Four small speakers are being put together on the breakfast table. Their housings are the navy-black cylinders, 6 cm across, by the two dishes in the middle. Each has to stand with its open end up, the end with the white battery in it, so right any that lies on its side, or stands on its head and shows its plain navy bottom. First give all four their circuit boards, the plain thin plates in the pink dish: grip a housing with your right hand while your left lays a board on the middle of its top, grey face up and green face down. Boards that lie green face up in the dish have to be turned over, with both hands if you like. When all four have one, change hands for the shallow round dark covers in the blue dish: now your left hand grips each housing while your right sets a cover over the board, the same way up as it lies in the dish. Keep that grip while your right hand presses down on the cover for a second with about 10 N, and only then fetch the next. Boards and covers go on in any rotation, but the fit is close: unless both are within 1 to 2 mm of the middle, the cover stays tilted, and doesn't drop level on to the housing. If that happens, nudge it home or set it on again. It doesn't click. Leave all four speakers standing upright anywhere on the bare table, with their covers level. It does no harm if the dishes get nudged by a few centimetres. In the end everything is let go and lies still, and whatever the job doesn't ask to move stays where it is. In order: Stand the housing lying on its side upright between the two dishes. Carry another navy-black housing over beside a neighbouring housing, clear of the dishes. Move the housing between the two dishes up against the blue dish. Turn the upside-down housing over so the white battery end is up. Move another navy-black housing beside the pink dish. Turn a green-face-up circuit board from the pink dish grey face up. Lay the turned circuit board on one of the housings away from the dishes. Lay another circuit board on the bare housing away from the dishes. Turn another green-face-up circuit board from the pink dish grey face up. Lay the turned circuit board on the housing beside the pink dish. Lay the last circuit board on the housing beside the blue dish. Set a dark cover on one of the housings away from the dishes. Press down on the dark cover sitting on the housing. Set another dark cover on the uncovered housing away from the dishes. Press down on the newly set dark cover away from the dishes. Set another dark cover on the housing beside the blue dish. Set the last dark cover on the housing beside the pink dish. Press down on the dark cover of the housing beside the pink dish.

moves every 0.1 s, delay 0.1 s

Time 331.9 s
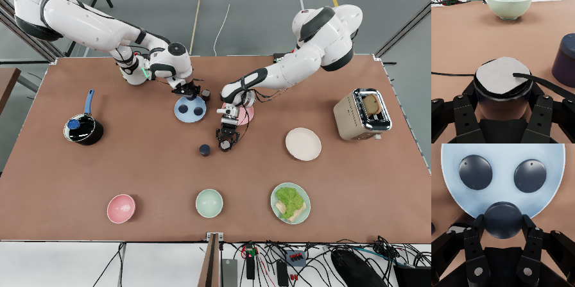C570 R462716404501600507401500513059e362585402 L512730325480539410402500521060e601611387

R499495490 L494498497498497500490
R500494490 L495499496498497500490
R500494489 L495500496498497500490
R500495490 L495501496498497500490
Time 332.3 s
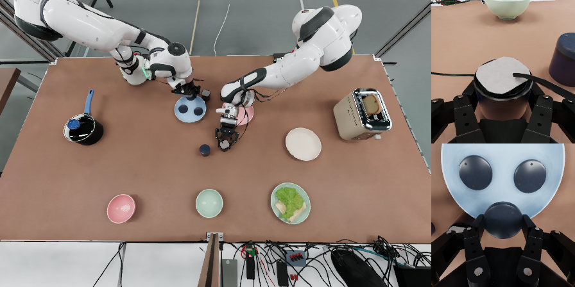C570 R462715404501600507401500513059e361585402 L512730325480539410402500521060e601611388

R500496492 L495501496498497500490
R500496493 L495501496498497500490
R500496493 L495501496498497500490
R500496493 L495501496498497500490
